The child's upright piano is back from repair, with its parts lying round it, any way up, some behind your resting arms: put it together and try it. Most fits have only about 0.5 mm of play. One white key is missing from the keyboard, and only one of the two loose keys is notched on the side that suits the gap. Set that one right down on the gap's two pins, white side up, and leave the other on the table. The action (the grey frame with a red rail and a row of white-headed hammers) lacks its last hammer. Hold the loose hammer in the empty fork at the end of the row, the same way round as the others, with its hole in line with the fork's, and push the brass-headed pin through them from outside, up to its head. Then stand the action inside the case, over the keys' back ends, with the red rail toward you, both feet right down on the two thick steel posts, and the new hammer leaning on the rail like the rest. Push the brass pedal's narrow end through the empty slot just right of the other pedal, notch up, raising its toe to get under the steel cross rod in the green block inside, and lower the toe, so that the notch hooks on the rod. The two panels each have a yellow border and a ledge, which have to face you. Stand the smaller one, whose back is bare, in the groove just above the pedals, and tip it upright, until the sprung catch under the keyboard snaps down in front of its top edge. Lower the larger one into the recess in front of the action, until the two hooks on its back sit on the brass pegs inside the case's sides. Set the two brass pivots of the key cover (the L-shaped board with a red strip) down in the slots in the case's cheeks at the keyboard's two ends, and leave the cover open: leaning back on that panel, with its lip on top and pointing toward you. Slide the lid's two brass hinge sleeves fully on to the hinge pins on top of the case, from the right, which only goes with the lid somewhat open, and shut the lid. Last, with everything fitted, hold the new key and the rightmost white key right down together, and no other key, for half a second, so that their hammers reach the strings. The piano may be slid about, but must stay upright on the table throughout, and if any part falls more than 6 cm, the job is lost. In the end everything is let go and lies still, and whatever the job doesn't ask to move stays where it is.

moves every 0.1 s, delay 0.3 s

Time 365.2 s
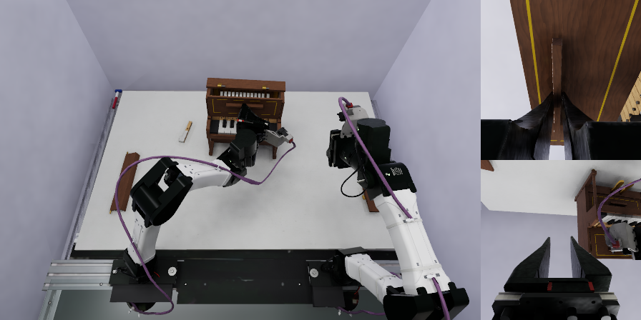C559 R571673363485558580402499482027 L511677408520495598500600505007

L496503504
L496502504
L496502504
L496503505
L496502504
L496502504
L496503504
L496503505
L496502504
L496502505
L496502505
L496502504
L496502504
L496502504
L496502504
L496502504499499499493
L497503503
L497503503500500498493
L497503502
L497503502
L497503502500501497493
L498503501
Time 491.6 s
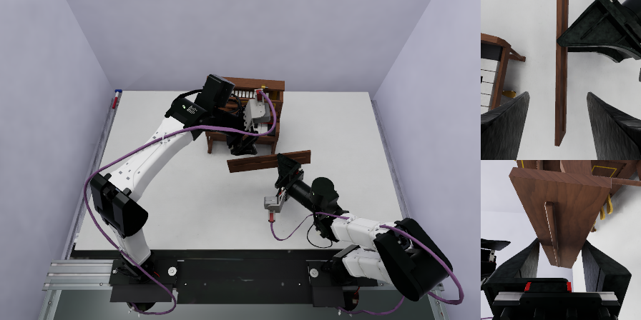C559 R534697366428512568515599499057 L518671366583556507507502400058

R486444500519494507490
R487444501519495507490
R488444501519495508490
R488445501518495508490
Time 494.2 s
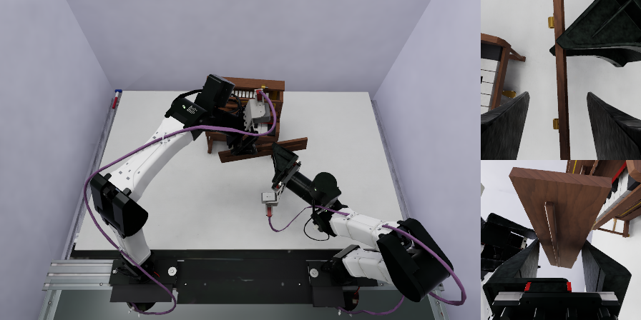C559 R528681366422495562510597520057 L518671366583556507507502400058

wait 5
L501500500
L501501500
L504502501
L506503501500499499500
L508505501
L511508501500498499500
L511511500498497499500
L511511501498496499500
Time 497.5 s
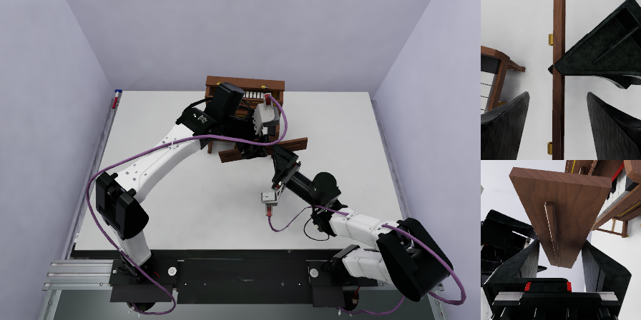C559 R528681366422495562510597520057 L525674366584553511512503401058

L501502501
L501502501
L501502501
L501502501
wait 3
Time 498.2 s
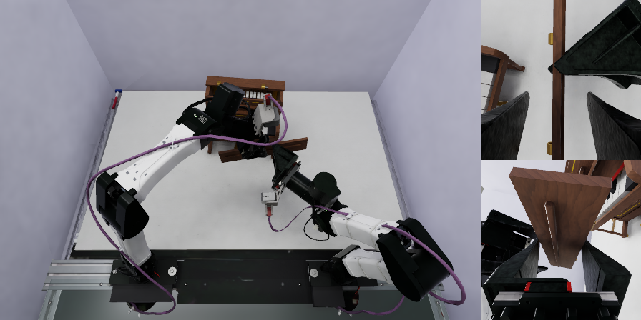C559 R528681366422495562510597520057 L525675366584553511512502401058

L500498500
L500498500
L500498500
L500498500
L500498500
L500498500
L500498500500500499460
L500498499500500499460
L500498500500500499460
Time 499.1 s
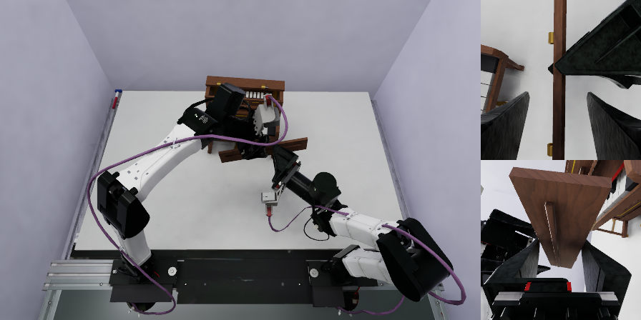C559 R528681366422495562510597520057 L526676366584554511512502401058

L500498500500500499480
L500498499500501500485
L499498500500500500493
L499498500500500500493
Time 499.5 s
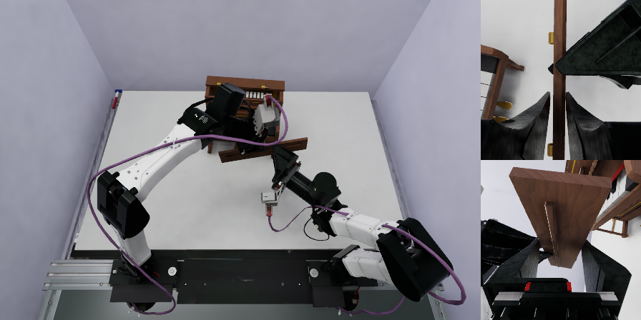C559 R528681366422495563510597520057 L526676366584554511512502401011

L499498500500500500493
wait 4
R500500500500500500527
R500500500500500500527
R501501500500500500525
R500504500
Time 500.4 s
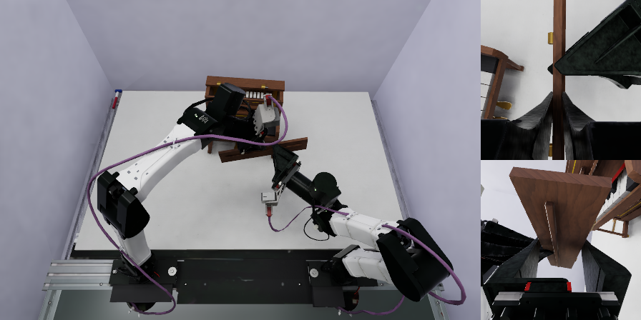C559 R528681366422495562510597520057 L526676366584554511511502401008

R500507500
R500507500
R500507500
R501508499
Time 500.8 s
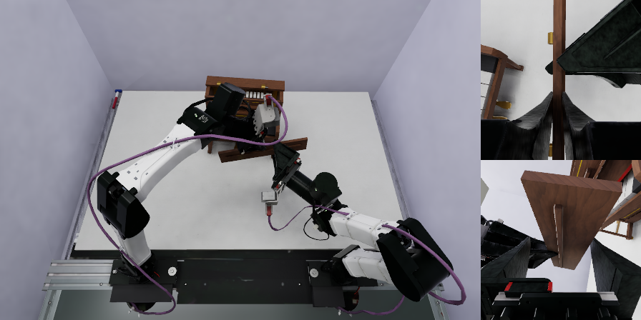C559 R528679366422493562509597522082 L525676366584554510511501401008

R501508498
R502509493
R503510488
R505512479
R507514472497500499500
R509514474495502501500
R512514480492505503500
R514514491487508506500
R517516498482510509500
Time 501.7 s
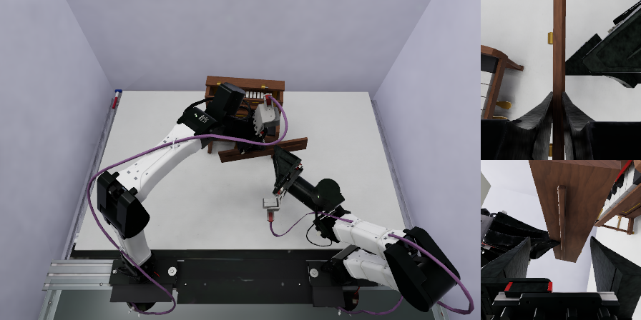C559 R529679360421491561507597523082 L526675366584554510511501401008

R520516503479512512500
R521517505476513514500 L501499501501500500493
R521515505476514515500 L500498503504501500493
R521513506476514515500 L500496505506501500493
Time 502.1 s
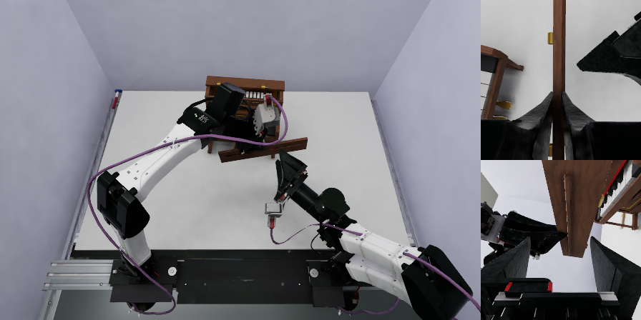C559 R532677356425489565501599517082 L526675366584554510511501401008

R521509506476514516500 L499494510510501501493
R521505507477514517500 L499490513513501502493
R521504506477514517500 L499485520519501502493
R520506505477514517500 L497485525523500504493
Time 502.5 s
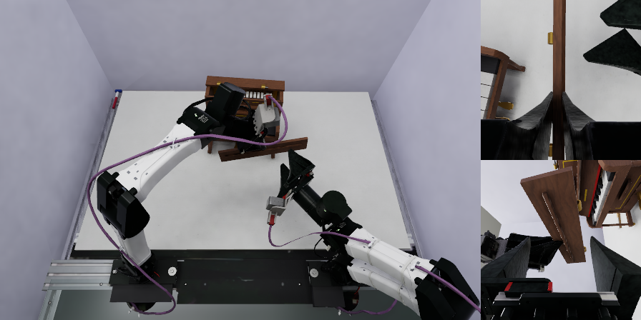C559 R537679357435493575487599499082 L526675366584554511510503401008

R520508505477514517500 L495487529525499505493
R521508504478514517500 L494487533527499506493
R522508504478514517500 L494484535529499505493
R522506503478514517500 L496481537531499505493
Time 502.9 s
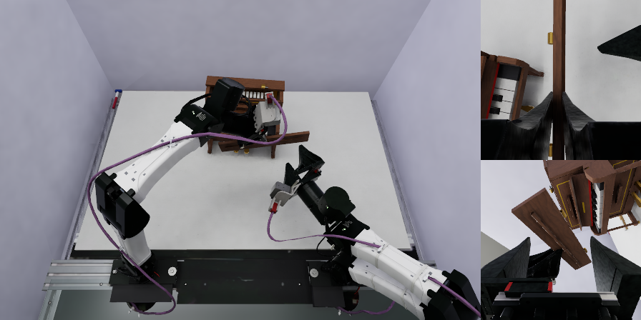C559 R542677359446497584470594484082 L526670370584552516507519402008

R522505503478515518500 L497479536532499505493
R522506502478515518500 L497477537533499504493
R523507502478515517500 L497474538534499504493
R522509501478514517500 L496473538534499504493
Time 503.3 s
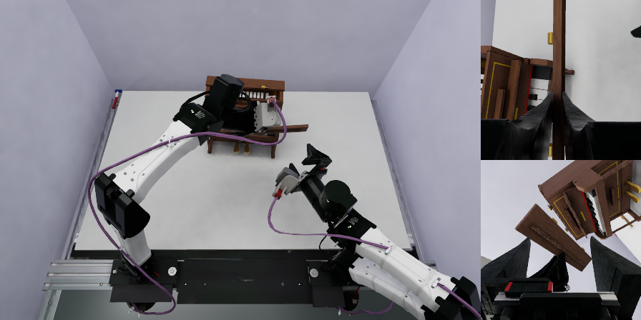C559 R547676360455505589453583472082 L525666376582551526503541409008

R522508501478514517500 L495474537533499504493
R521508500478514517500 L495474537532499503493
R520510500478513517500 L496478534529498503493
R518511499477512517500 L496481531526498503493
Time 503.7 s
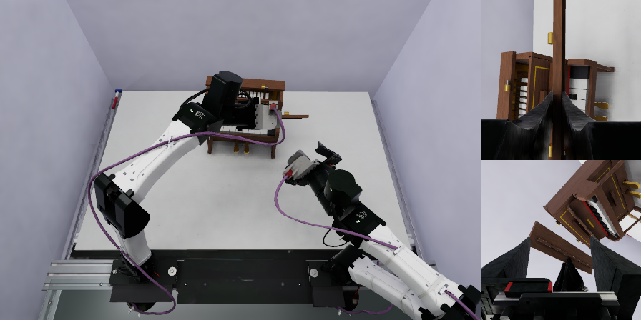C559 R553673361466513593435568467082 L524660384582545536498564423008

R517512498478511517500 L497491528520498502493
R514510497478510518500 L496500527515497502493
R512509496478510518500 L496509526510497502493
R512509496478510519500 L496516525506497502493
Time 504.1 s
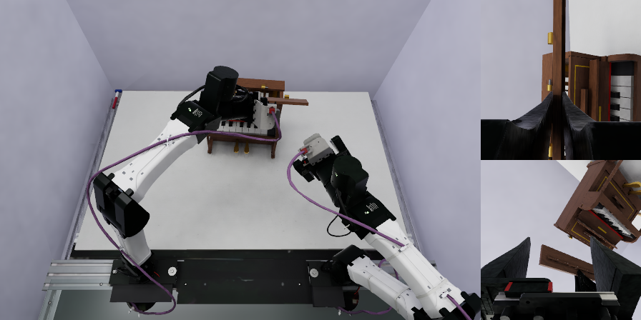C559 R560672363477524594420550468082 L524653391582537544496581441008

R511508495478509519500 L497519524504497501493
R511509494478509518500 L498520522502497501493
R506509493483505514500 L499515517
R503509492485504512500 L500513515
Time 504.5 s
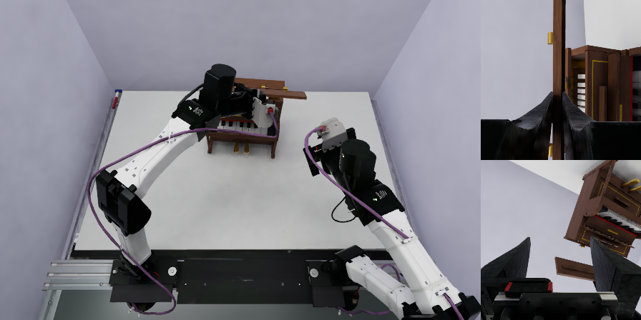C559 R565671364484537591409530472082 L523653397581534548495586449008

R501508491487503511500 L499510513
R502504493489503510500 L499509513503499499493
R501502495492502508500 L498508512503499499493
R501504495493502506500 L499510512
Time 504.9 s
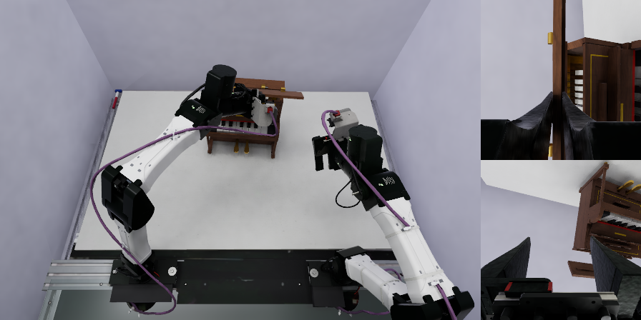C559 R569673364486549586404514477082 L523657400580535548494585448008

R500504495493501506500 L500512512
R501502496493501505500 L500514512
R501501497494501505500 L499514511
R500502497495500504500 L499512510
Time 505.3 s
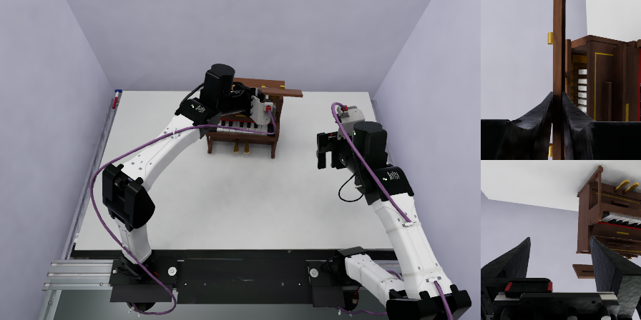C559 R570673364486554583402506480082 L522657402581533549495586449008

R498503496496500503500 L499509508
R498502496497499502500 L499508507
R498501497 L499508506
R498500497 L499507506
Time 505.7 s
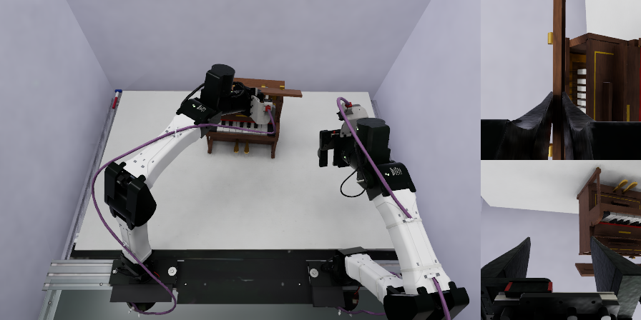C559 R571673364486557581402502482082 L522659404581534549495586449008

R498500498 L499507505
R499501498 L499505504
L499502503
L499500502
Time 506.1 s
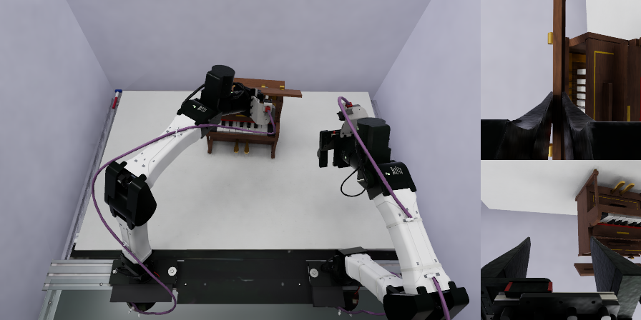C559 R571673364485558580402500481082 L522660405581533549495586450008

L499499502
L498500501
hold
hold
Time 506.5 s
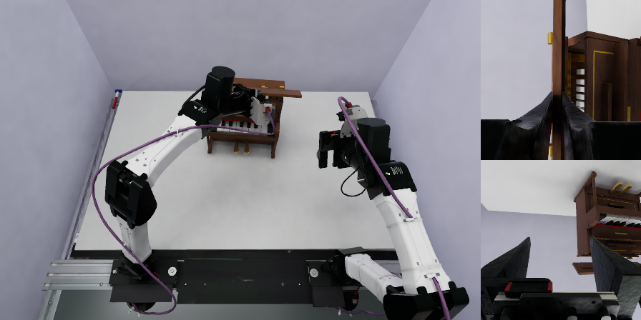C559 R570673363484558580402499481082 L522661405581533549495587450008

hold
hold
hold
hold
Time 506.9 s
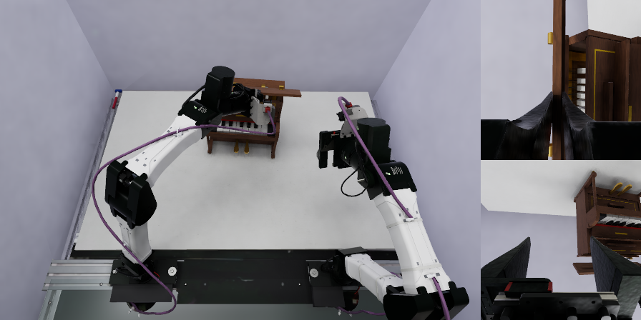C559 R570673363484558580402499481082 L522661406580533550496587450008

hold
L500501500
L500502500
L499503501
L499505502
L499507503
L499507504
L500506504
L501506505
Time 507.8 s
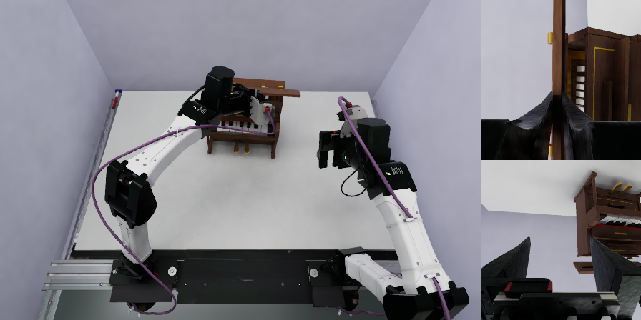C559 R570673363484558580402499481082 L521662406580533550495586450008

L501507505501502500493
L502507505
L502507504
L503507502
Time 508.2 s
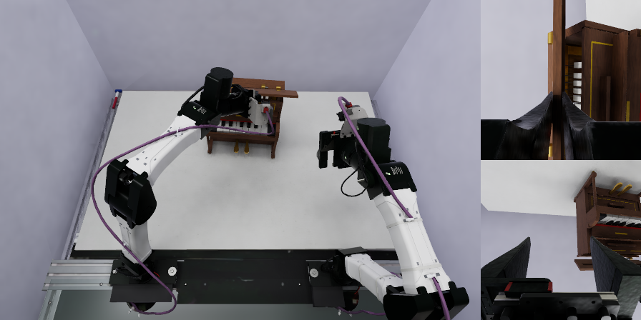C559 R570673363484558580402499481082 L520664407579534551495586450008

L503506501501503499493
L504504501501503499493
L504502501501503499493
L504500500501503499493
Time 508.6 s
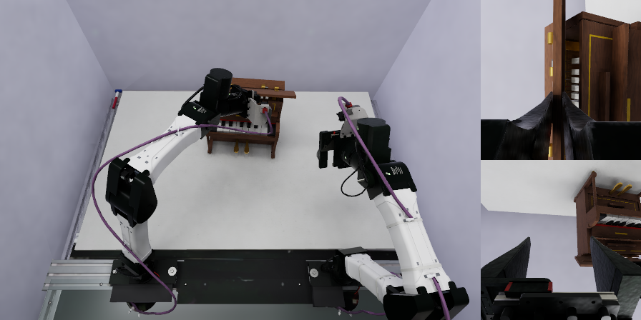C559 R570673363484558580402499481082 L519666409579535551495586450008

L503500499501503499493
L503500499500503499493
L503500499500503499493
L503499499
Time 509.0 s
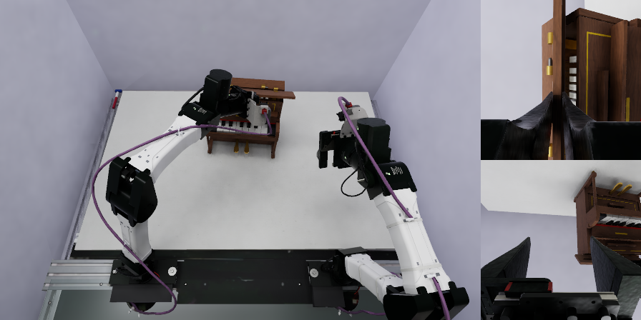C559 R570673363484558580402499481082 L519667410578535551494587450008

L503500499
L503500498
L502500498
L502500498
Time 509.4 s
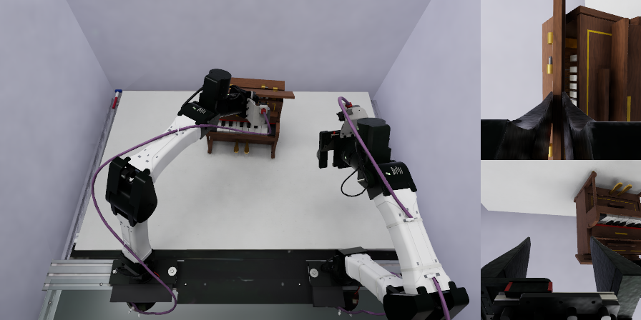C559 R570673363484558580402499481082 L519667410578535551494587450008

L502500498
L503500498
L503500498500502498493
L503500498
L503500497
L502500497
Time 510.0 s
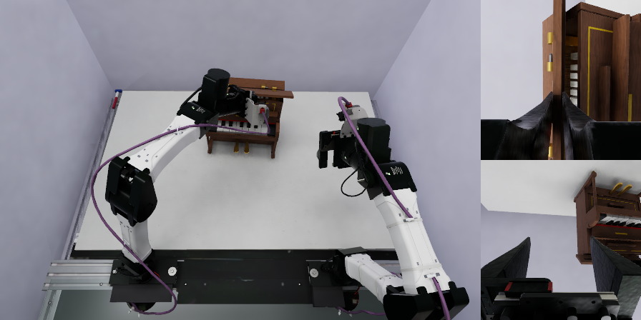C559 R570673363484558580402499481082 L518667410578535551494587450008

L502499497
L501499498
L500498499
L500498499
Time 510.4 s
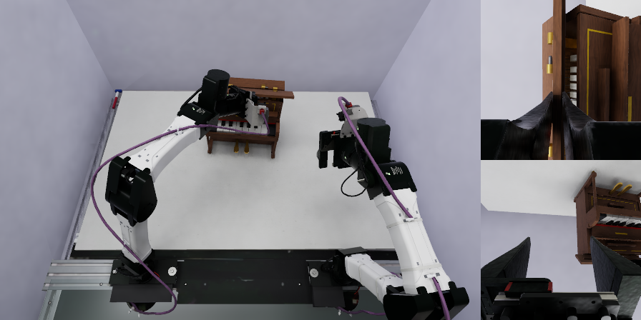C559 R570673363484558580402499481082 L519668410580533551495587451008

hold
hold
hold
hold
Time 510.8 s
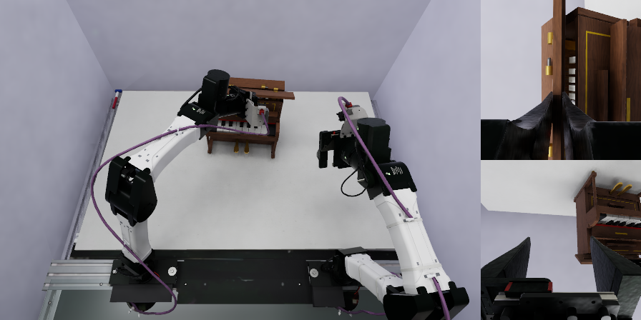C559 R570673363484558580402499481082 L519668410580533550495587451008

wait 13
L499499500
L498499501
L498499501
L498499501
L497499502
L496499502
L495499502500499500493
L496499502
L495499503
L494499503
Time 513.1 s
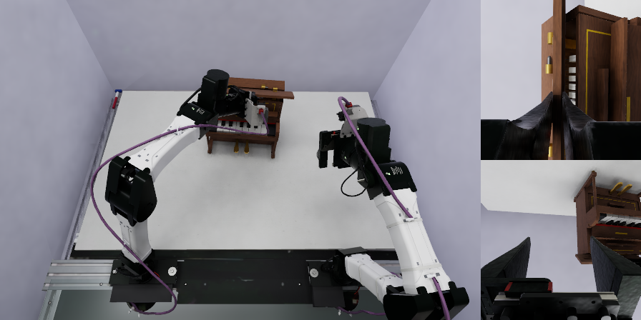C559 R570673363484558580402499481082 L518668410580533550495587450008

L493499504501498501493
L493499504
L493499505
L492499505
L491499506
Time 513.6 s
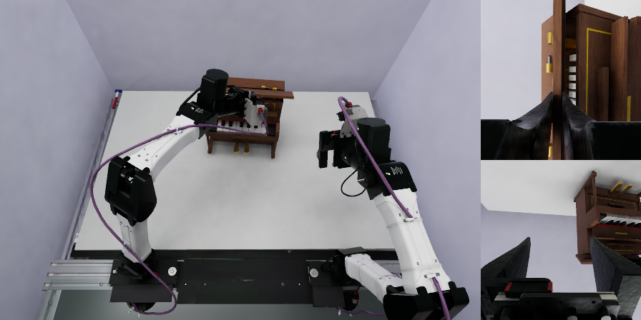C559 R570673363484558580402499481082 L518668410580533550495587450008

L490499507501497501493
L489499507501497501493
L489499507501496501493
L489499507501496501493
L489499507501496501493
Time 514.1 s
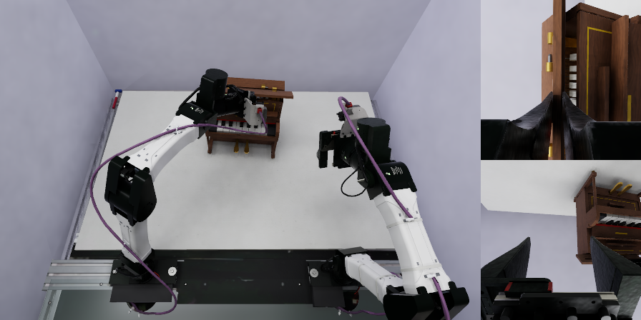C559 R570673363484558580402499481082 L518668411580533550495587450008

L491500506500497501493
L490500506500497501493
L489499506501497501493
L489499506501497501493
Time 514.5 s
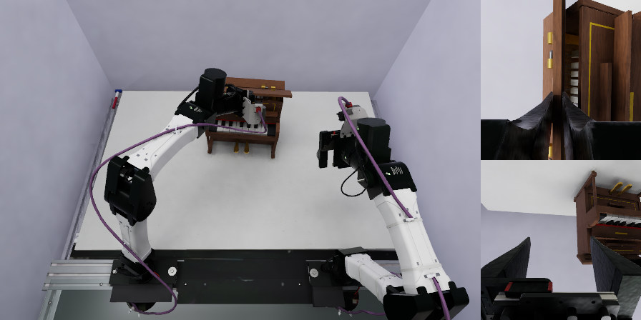C559 R570673363484558580402499481082 L517668411580533550496587450008

L489499506500497501493
L489499506500497501493
L489499506501497501493
L490500506501497501493
L492499505501497501493
L493499505500497501493
L493499505500497501493
L493500504500497501493
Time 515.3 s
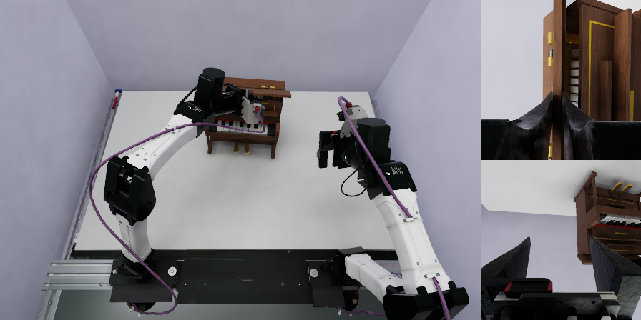C559 R570673363484558580402499481082 L516668411580533550495587450008

L494499504500497501493
L494499504500497501493
L494499504500497501493
L494499504500497501493
L495499504
L495499504
L496499503
L497499502
L495499503
L494500504
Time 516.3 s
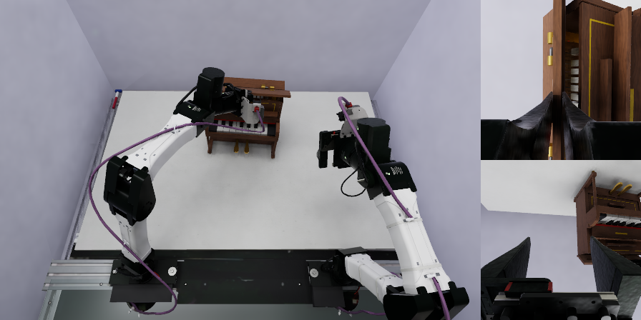C559 R570673363484558580402499481082 L516668411580533550495586450008

L493499503
L493499503
L493499503
L492500503
L493500503
L493500503
L493500503
L493500503
L493500503
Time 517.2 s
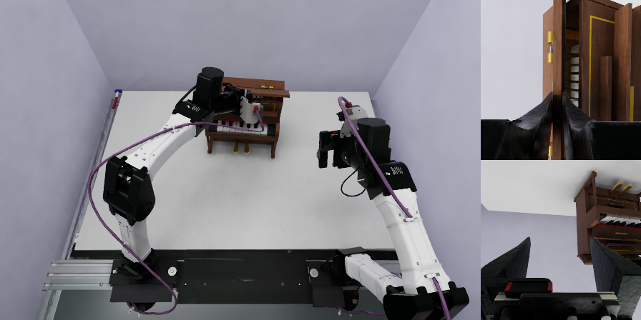C559 R570673363484558580402499481082 L515668412580534550495586450008

L493500503
L498500503
L503500502503501499493
L503500502503501499493
L502500502503501499493
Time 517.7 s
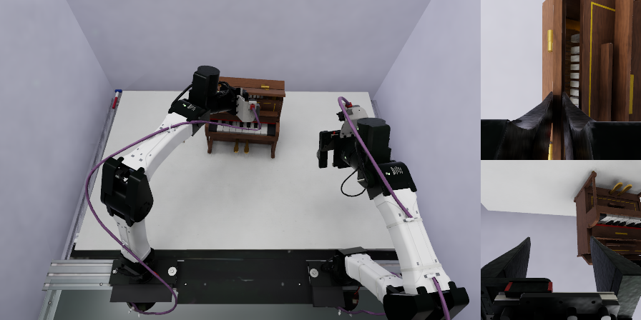C559 R570673363484558580402499481082 L511667412578535551495585448008

L501500502503501499493
L501500502503501499493
L500500502503501499493
L500500502503501499493
L499501502503501499493
L499500502503501499493
L499501502503501499493
L499501502503501499493
L499500502503501499493
L499500502503501499493
L499500502
L499500502503501499493
L499501502
L499500502
L499501502
L499501502
L499500502502501499517
L500500501501500499517
L501499500501500499515
L509501496499502500500
L515506494499504500500
L517507494499505500500
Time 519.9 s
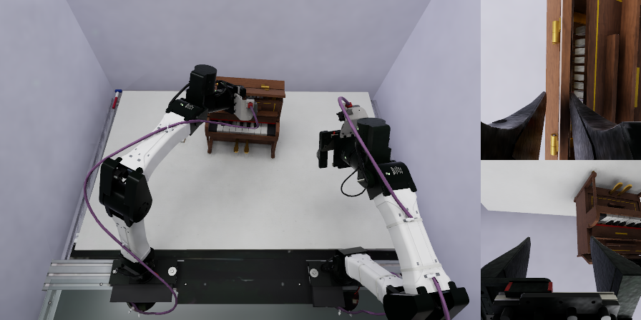C559 R570673363484558580402499481082 L508666413577535554497586449023

L518506494499506499500
L518506493500506499500
L518506492500506499500
L517507492500506499500
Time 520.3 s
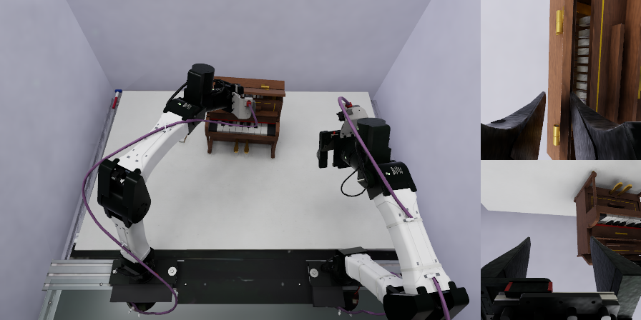C559 R570673363484558580402499481082 L507666414575536556497586449024

L517509490500506499500
L517510489500506499500
L516511488500506499500
L516511487500506498500
L517510485500507498500
L518509483500508498500
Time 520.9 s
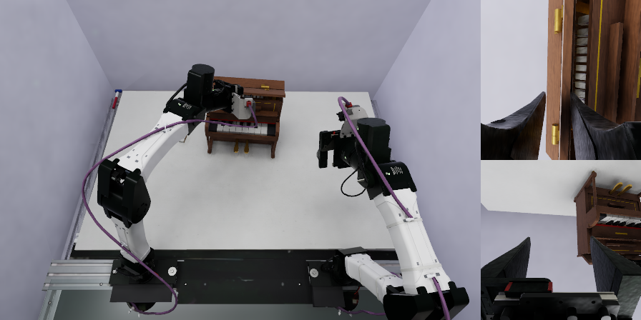C559 R570673363484558580402499481082 L506666414574536556497586449024

L520506481500509497500
L522503478500510496500
L523501476501511496500
L524501475501511496500
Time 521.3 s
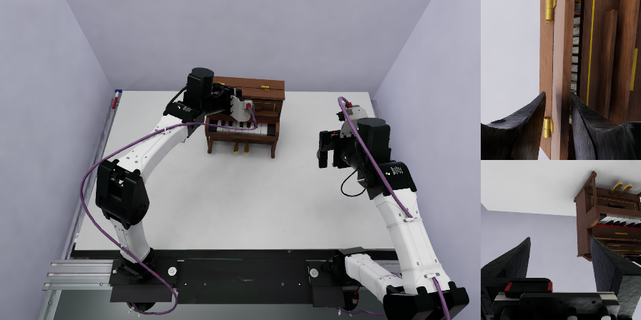C559 R570673363484558580402499481082 L504669414571538559498585448024

L526501471500512496500
L527501469500512496500
L528502469500512496500
L528502470500512495500
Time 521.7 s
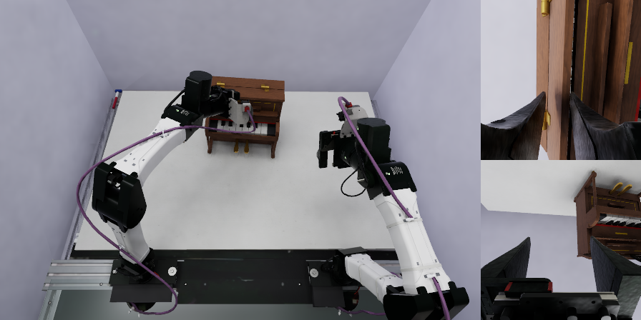C559 R570673363484558580402499481082 L502670412570538560498586448024

L530502471499513495500
L532503470499513495500
L533505469498513496500
L534508471497514496500
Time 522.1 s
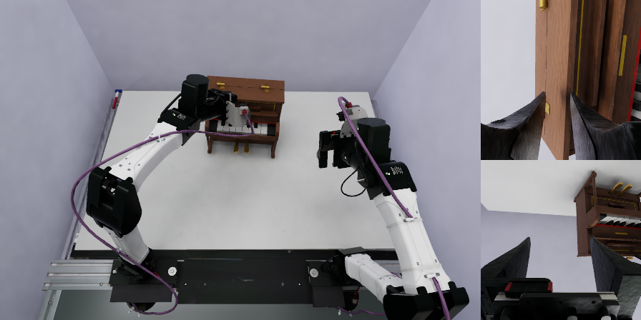C559 R570673363484558580402499481082 L500669409569537562499586450024

L535509472497514496500
L534510473497514496500
L534511473496514496500
L535509474496514496500
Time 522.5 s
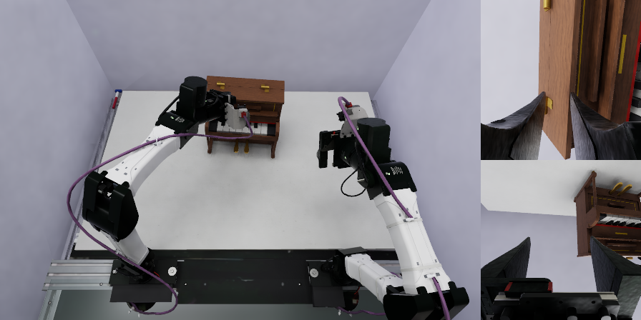C559 R570673363484558580402499481082 L499667407569536563499587451024

L535508475497514496500
L535508476497514496500
L535508476497514496500
L535508476497514496500
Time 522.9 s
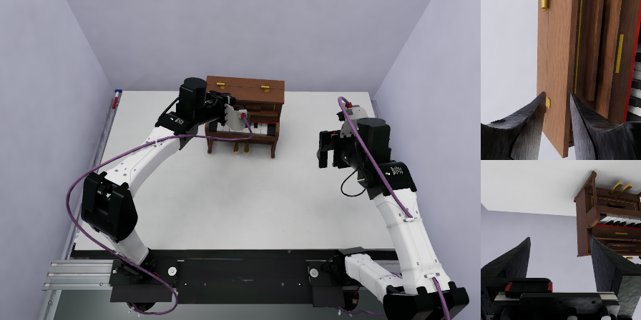C559 R570673363484558580402499481082 L499668407569536563499587451024

L531507478497513497500
L522504484497510497500
L512501491498507497500
L506500495499505498500
L503501497499503499500
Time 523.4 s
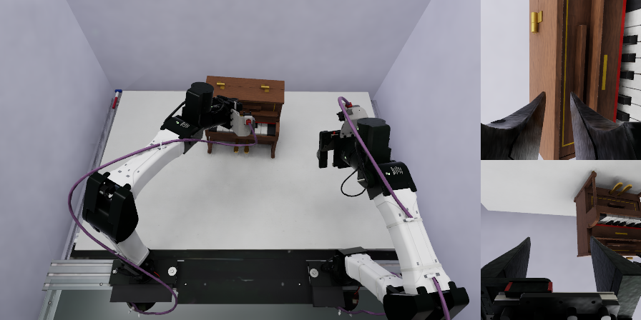C559 R570673363484558580402499481082 L506670402574536557497586450024

hold
hold
L498501501
L498501502
